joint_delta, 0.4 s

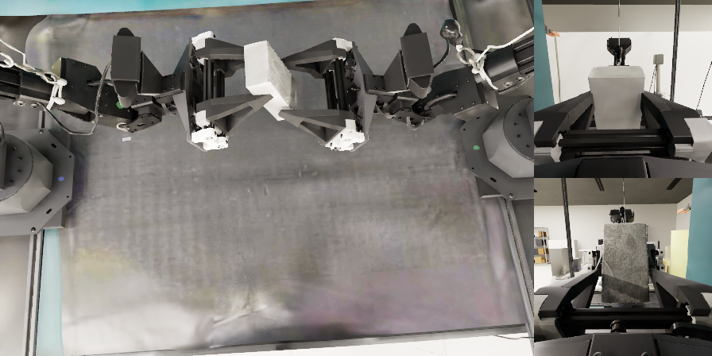R joints -1 -2 52 -1 -71 0, 7 -28 295, 1 94 35, 100 -1 0, 67. L joints 2 -3 46 5 -65 -4, 8 6 324, 0 -94 35, -100 1 0, 47. Camera -282 13 816, 31 -1 -95, -7 -100 -1

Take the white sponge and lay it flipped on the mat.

R496362628492571500501 L499484506496566501489
